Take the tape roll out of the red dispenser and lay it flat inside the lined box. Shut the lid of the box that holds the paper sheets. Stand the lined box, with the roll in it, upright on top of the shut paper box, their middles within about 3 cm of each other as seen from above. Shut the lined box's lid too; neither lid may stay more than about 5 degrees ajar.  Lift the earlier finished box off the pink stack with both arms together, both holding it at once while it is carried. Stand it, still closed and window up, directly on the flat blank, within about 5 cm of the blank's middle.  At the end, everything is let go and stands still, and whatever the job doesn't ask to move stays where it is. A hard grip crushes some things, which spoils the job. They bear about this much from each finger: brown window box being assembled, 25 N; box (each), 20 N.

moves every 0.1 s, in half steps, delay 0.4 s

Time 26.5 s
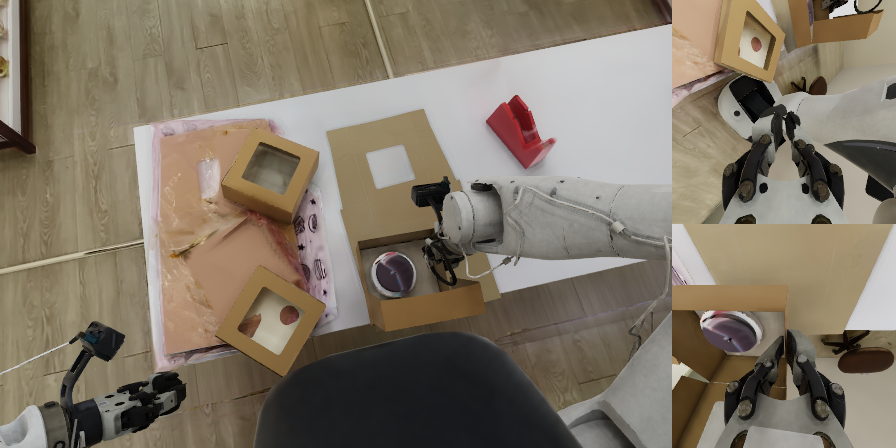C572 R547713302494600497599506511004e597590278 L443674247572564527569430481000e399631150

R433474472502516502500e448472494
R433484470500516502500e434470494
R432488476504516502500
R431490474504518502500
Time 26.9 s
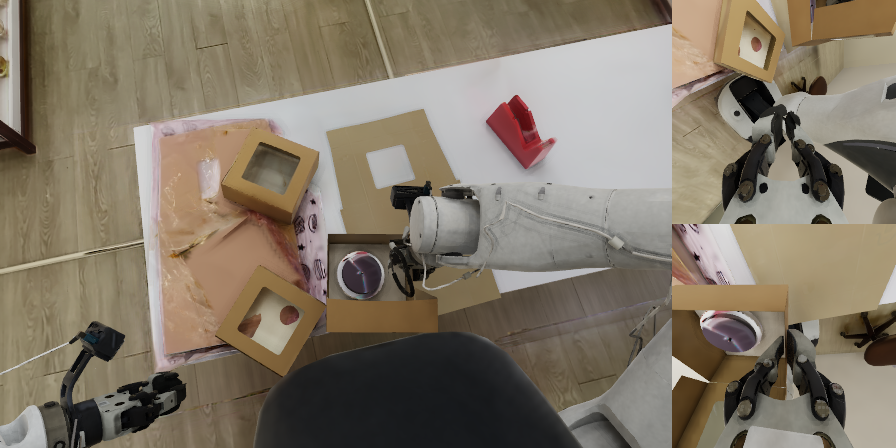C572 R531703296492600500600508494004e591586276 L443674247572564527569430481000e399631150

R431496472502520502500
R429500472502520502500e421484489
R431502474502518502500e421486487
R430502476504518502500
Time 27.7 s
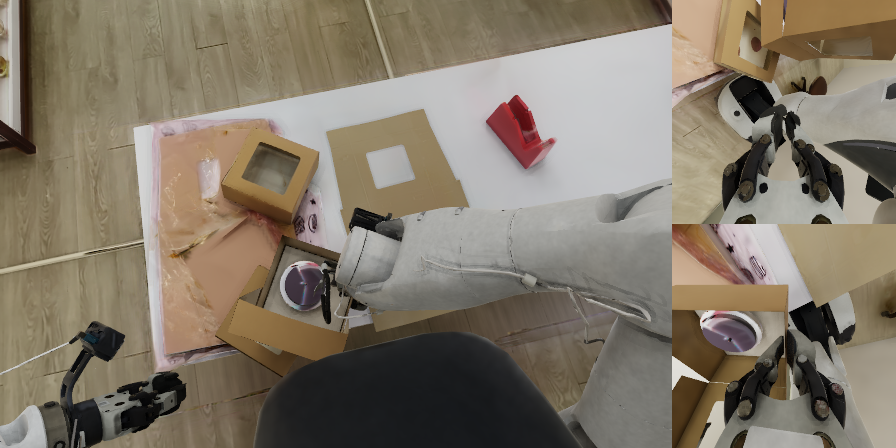C572 R504700284489599503593511464004e566580274 L443674247572564527569430481000e399631150

R456534481500508500500
R475538489e482542534
R490532497e501542540
R491522493
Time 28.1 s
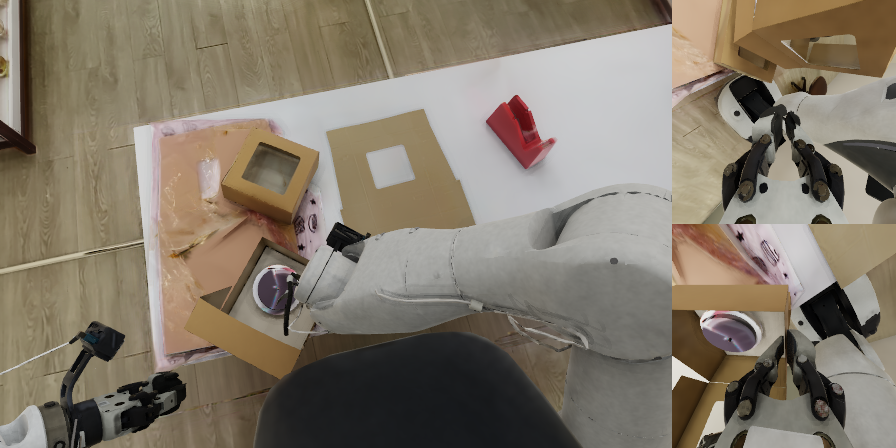C572 R491703279489599506586513451004e555581273 L443674247572564527569430481000e399631150

R494510497500500502521
R496502502500500502521
R498500502500500500514
hold
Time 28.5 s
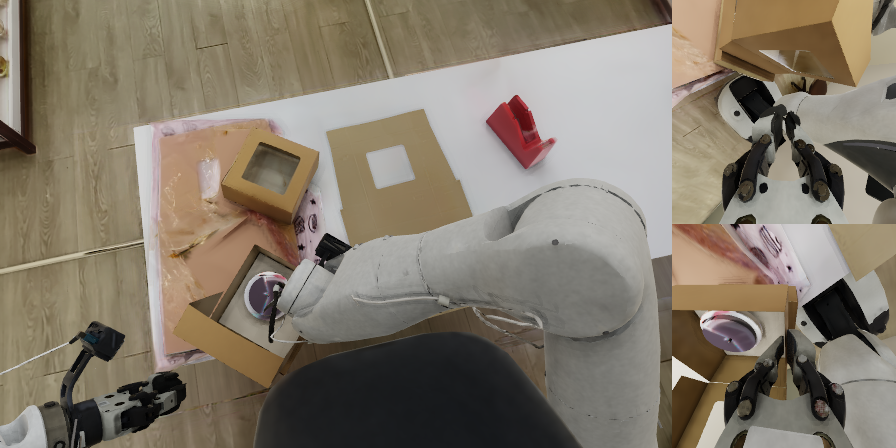C572 R489709277489599506586512451004e550587276 L443674247572564527569430481000e399631150

hold
hold
hold
R502470498
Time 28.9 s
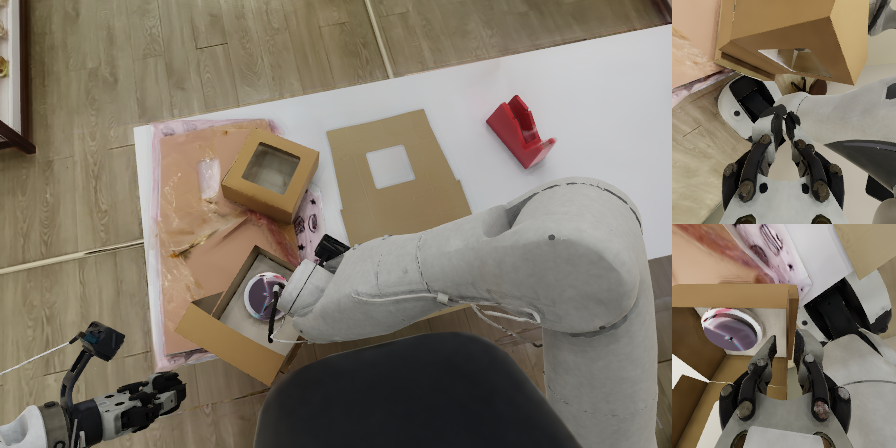C572 R488709277489599506586512451024e551587277 L443674247572564527569430481000e399631150

R507436495
R523418493509502509500e573456482
R542420489517504514500e593454479
R563426477520504516506
R571426476526506519506
R548456483517502512500
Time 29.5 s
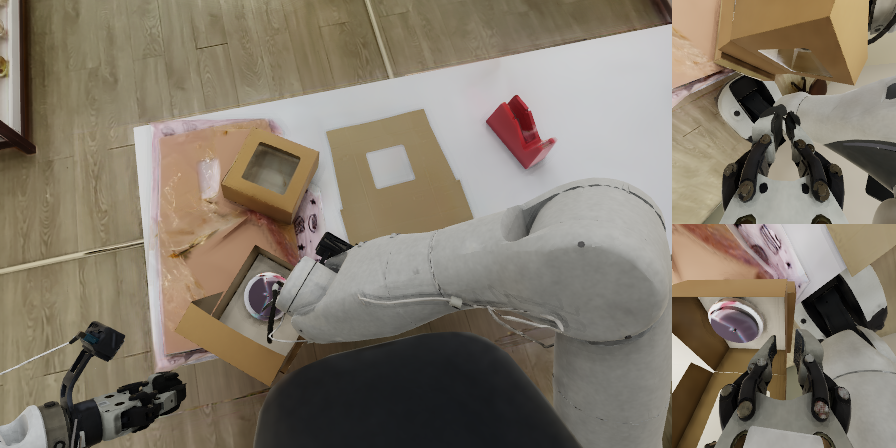C572 R490699277487599508585515450024e558582273 L443674247572564527569430481000e399631150

R517486494506498503500e529498495
Re507506509
hold
hold
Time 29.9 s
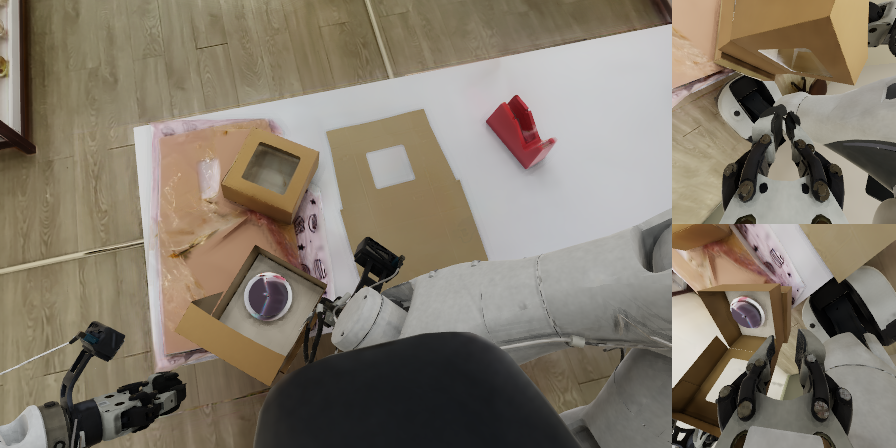C572 R502687273478595522581531451029e574574268 L443674247572564527569430481000e399631150

hold
R516498518506502505500 L514490520
R532498536513504510500 L530480540
R537502549515506512506 L539474547
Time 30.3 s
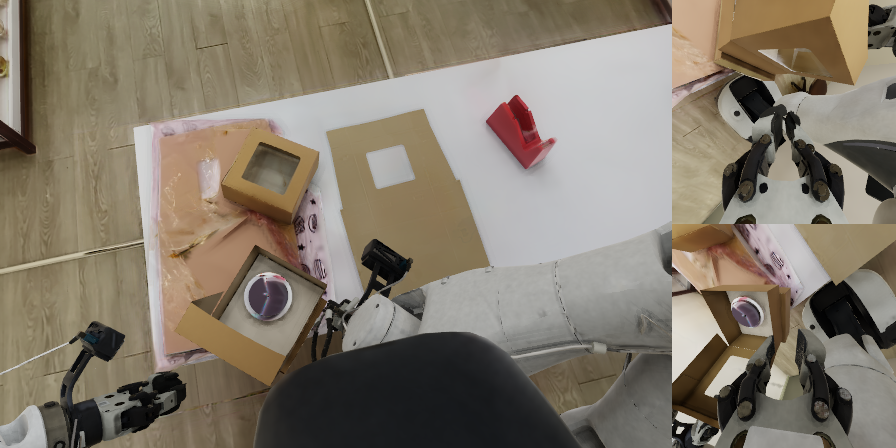C572 R502687274478595523581531451029e578574267 L443674247572564527569430481000e397630151

R528502556513504510506e547520513 L539472545
R515502560511504507509e536524518 L537478547500502502500
R505504559511506509506 L534482550499502506500
R501502563511506509509 L530488552497502508500
R503504563511506507507 L530490556497502510500
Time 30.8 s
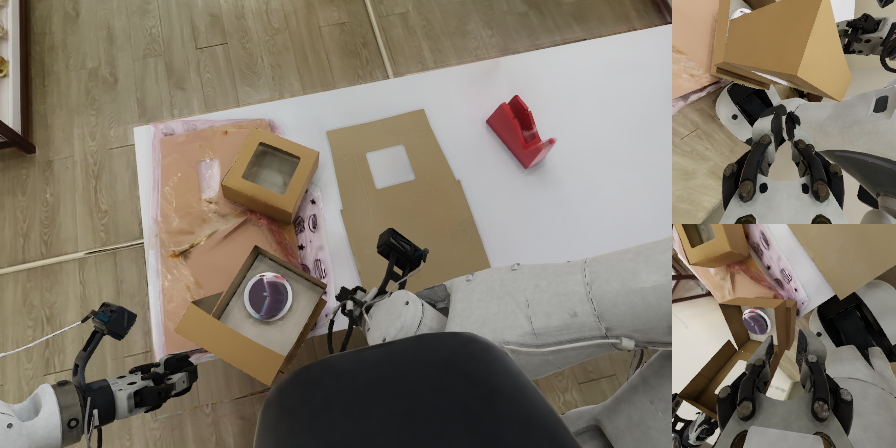C572 R507686283470590533578543454034e584575268 L450669256572564527569430482000e392629160

R501502563511504507510 L529500560497500510500
R503504561509504507507 L533506564497500510500
R504504539506504505500 L520504539497500508500
R502504536506504505506 L520512539497502508500
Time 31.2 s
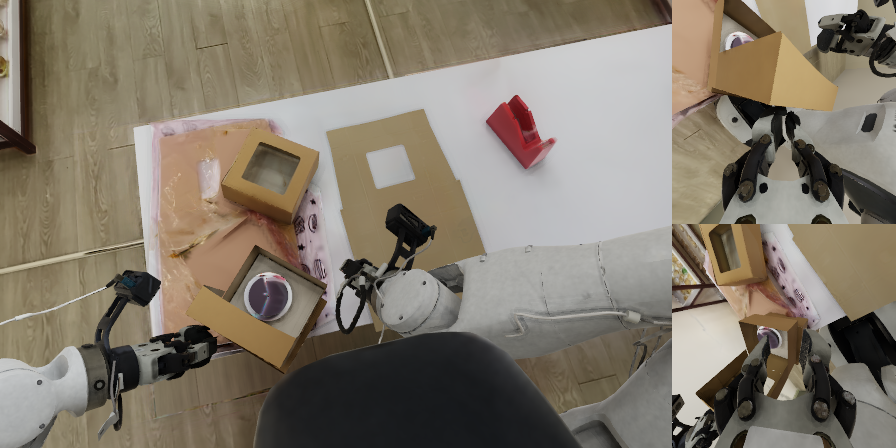C572 R507686296466584541573552456045e588579271 L456667266569568525572433483000e385625175

R498504548509502507506 L524520553497500510500
R504506539506504505500 L519518541497500508500
R504510537506504505506 L518526534497500508500e503508559
R496512548509504507506 L521538547495500509500e508512573
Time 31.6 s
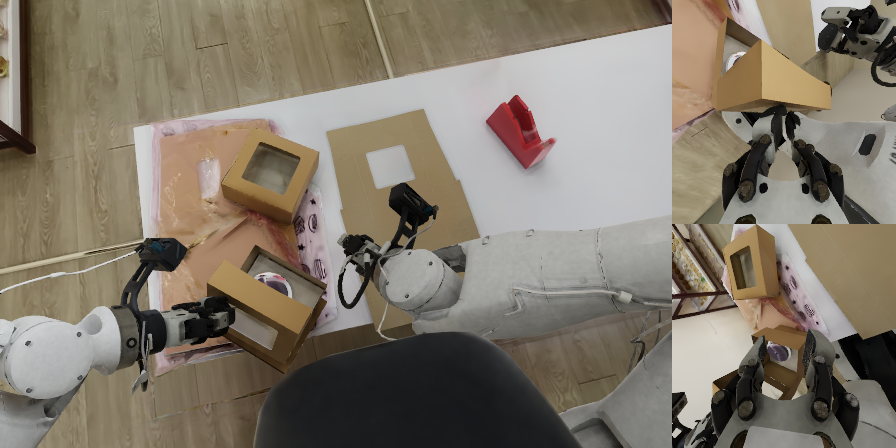C572 R506686305463580547571557458053e589581273 L462668276565572524576437484000e382622191

R500514536506504505500 L520528535495500506500
R498518534506502505506 L514534534497500506500
R493522545509502507505 L514548540497500510500
R498522534506504503500 L511542527495500507500
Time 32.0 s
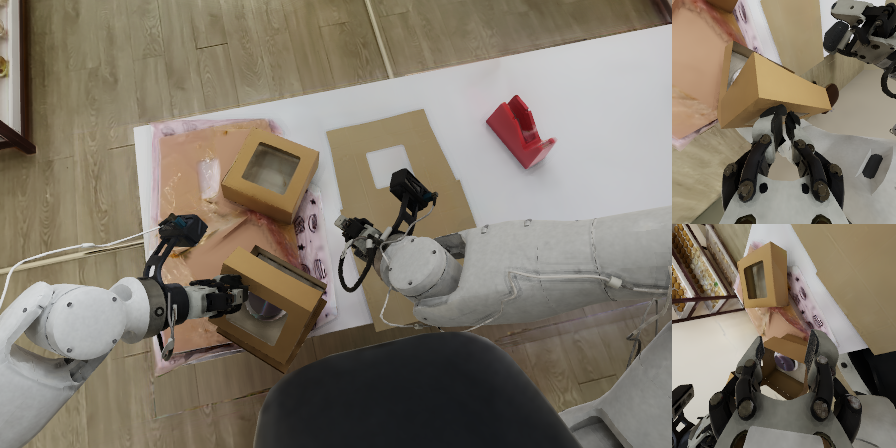C572 R505686315459575553566564461062e589583275 L466673285560577522580442485000e383621205

R499524526504502502506 L498534534500498504514
R492524533506502505505 L486538553504498502511
R496530532506504503500 L486538551504498500508
R495530526506502503505 L476530550506498499520
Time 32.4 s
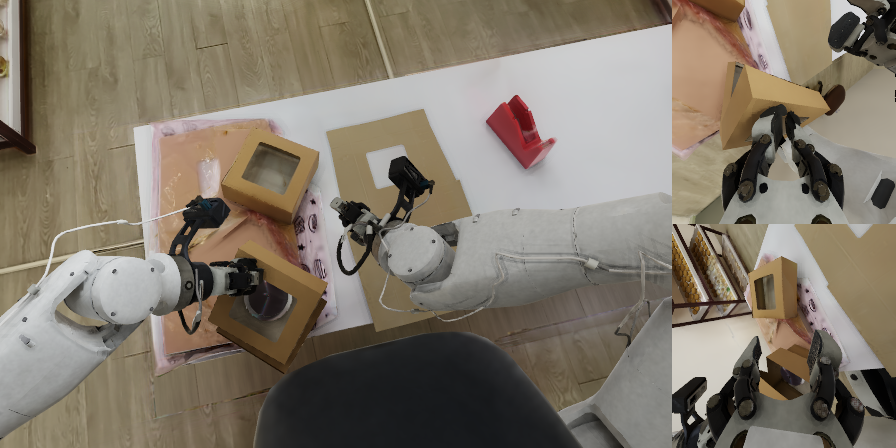C572 R504689322458571557564568463067e587587279 L470680292557580520582445486000e385622216

R493532525504502502505 L467524557508500497519
R493534527504502502500 L460524564508498497512e506528515
R496522518 L475518539504496498500e503524508
R496524516504502500500 L479516540506498497519
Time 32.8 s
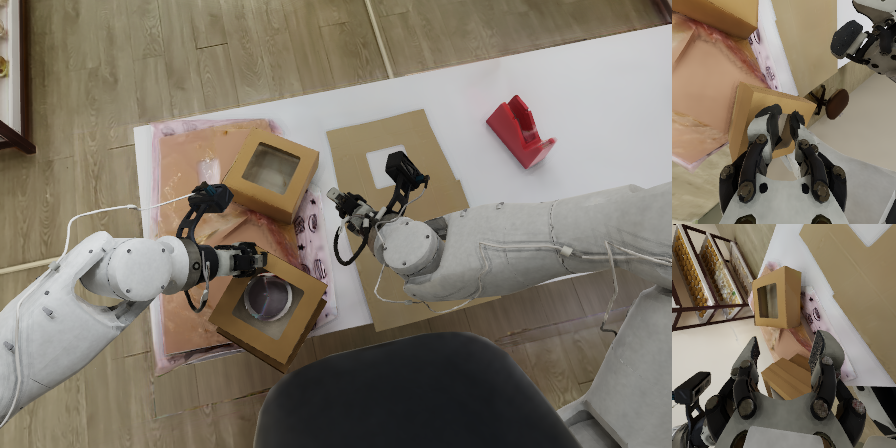C572 R502693328455566561561572466073e583591283 L467686302557579524583446484018e387624222

R491526523506502503500 L474518553510500497519
R491536523504502502500e485538522 L460524564510496497512
R498524516 L475516539506498499500
R494524515502502502508 L475518539504498498515
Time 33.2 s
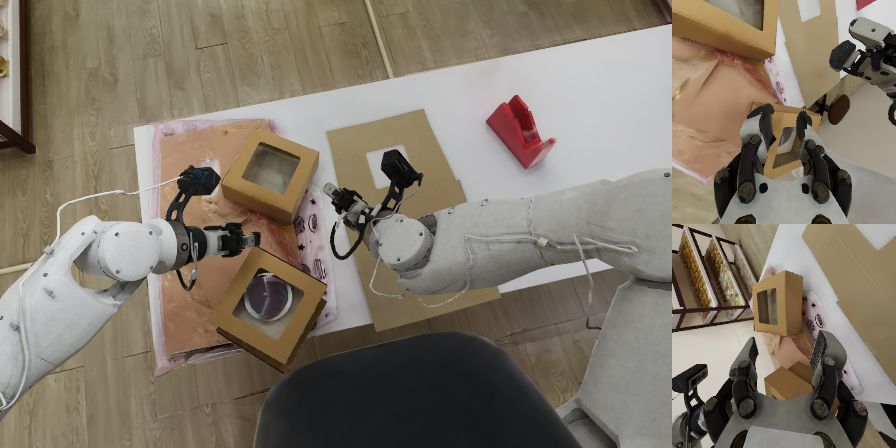C572 R500697333455563563559574468076e580596286 L462689312558576528581445480036e388628224

R489524523506502505508 L474522553506500497515
R489532523506502505505 L464530564508498497510
R496524514 L475520539506496499500e510524515
R496524516502502500500 L477522540504496498511e514526518
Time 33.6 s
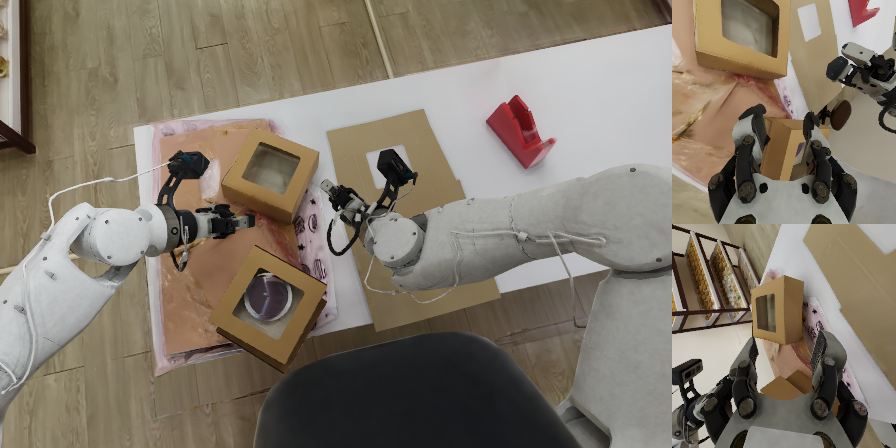C572 R498702337454561565557576469079e577601289 L457692322560573533580445477053e390630228

R491526523506502503500 L478524554506500497511
R491534525506502503500 L471530563508498497507
R496526514 L477520540
R496524516504500502508 L479522540504498498509
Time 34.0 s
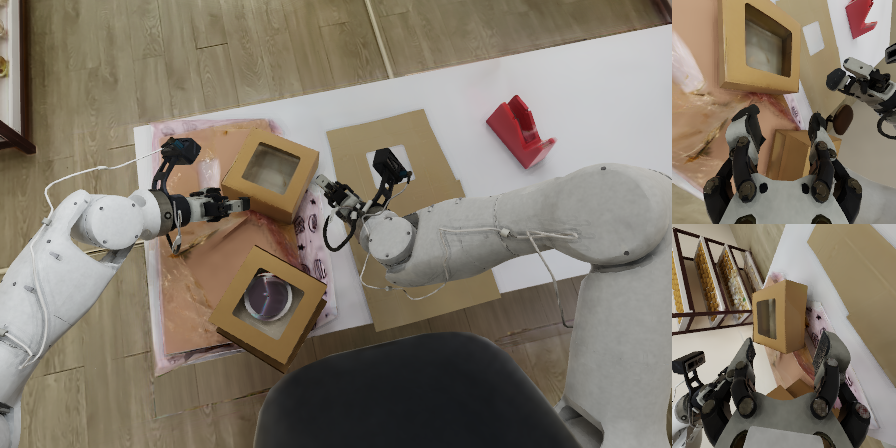C572 R496707341453558567555578471083e574607292 L452696332561570538579444475067e393634233

R491526523506500505508 L478526554506500499509
R494534521504502502505 L473532559506498499505
R494524513 L479522540
R495520511502502500500 L482518532502498500509
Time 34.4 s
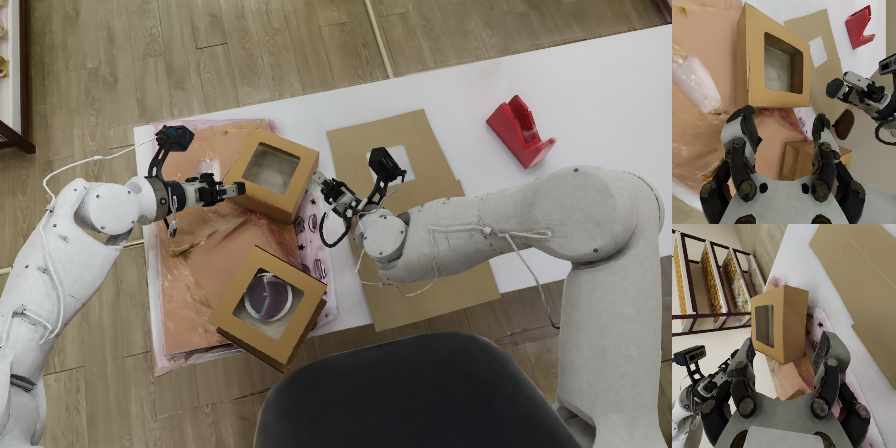C572 R494711345452553570553581474086e571612294 L448700342562566541578444472076e398638239

R494516513504502502500 L484516532504498498509
R495516511 L484516530502498498506
R499516508 L485514524
R499512508502500500500 L490510521502498500500
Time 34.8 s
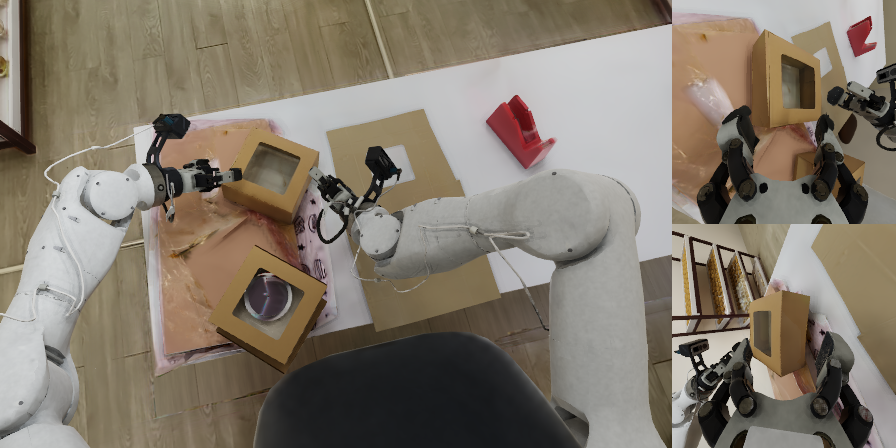C572 R493715349452551571551582475091e569617295 L444705351563565543578444470084e405642246

R497510506 L490508517e527516513
R500510504e482500498 L490508513
R500508504e480498498 L494506513
R500506504502500500500 L494506513502498498500
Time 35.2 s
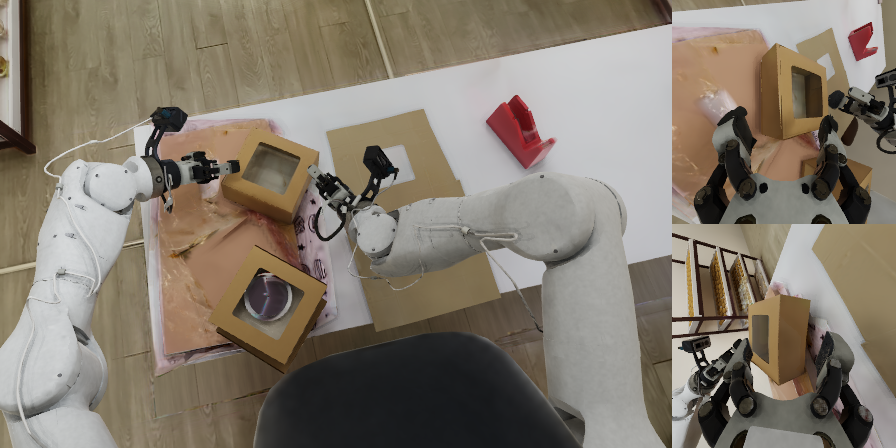C572 R492718351452549572550583476091e567620295 L442707356563563545577444470090e412644251

R499504506 L493506511
R502508504 L493506509
R502506502 L495504506
hold
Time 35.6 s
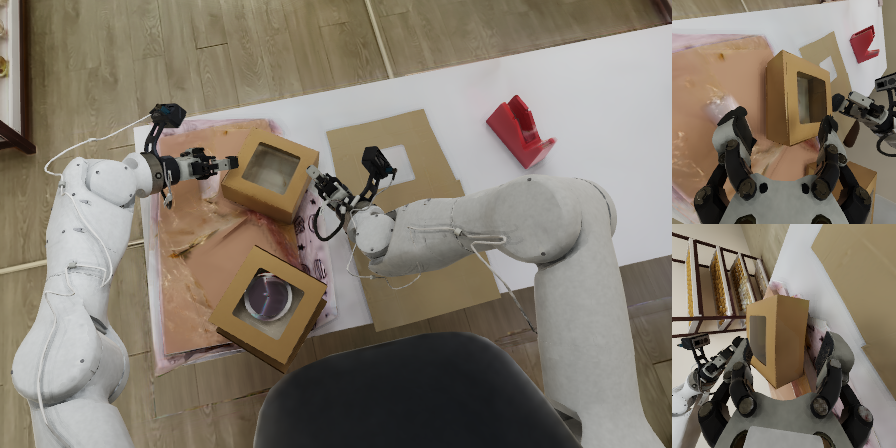C572 R491719352451549573549584477091e565621295 L441709359563562546577444469090e418647254

hold
hold
hold
hold
